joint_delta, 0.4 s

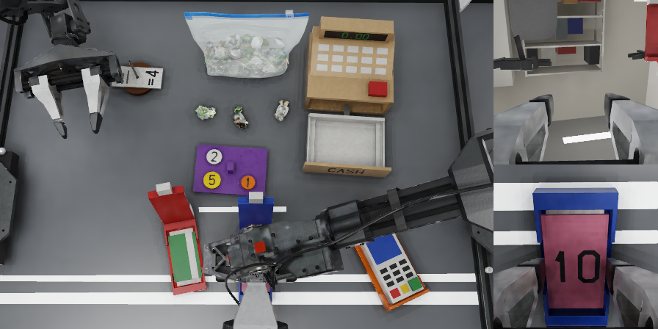R joints 10 33 2 1 57 -79, -91 -23 16, 0 0 -100, 0 100 0, 46. L joints 60 27 29 -43 107 -24, 104 244 131, -97 -19 -16, 20 -98 -1, 39. Camera -158 -16 826, 28 1 -96, 0 -100 -1

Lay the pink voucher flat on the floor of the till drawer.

R497491497498502499455 L500500500500500500501
